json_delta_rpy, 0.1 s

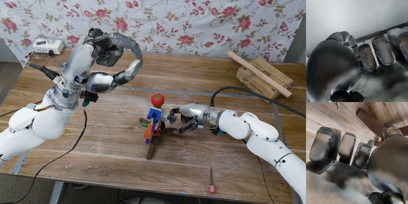R 536 -89 63, -20 68 -71, -96 -28 1, 30, tips 30 -139 245, 30 -178 245, 29 -143 144, 51 -138 138, 63 -148 117. L 343 5 602, -6 -100 8, 56 3 83, 0, tips -35 164 222, -36 171 222, -14 157 133, 6 159 130, 23 168 117. Camera 36 -36 891, 60 4 -80, 6 -100 0

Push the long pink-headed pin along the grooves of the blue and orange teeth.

{"right": {"grip": 0.34}, "left": {"position": {"x": -10.8, "y": -14.5, "z": -14.4}, "rotation": {"roll": 4.6, "pitch": -4.8, "yaw": -0.2}}}
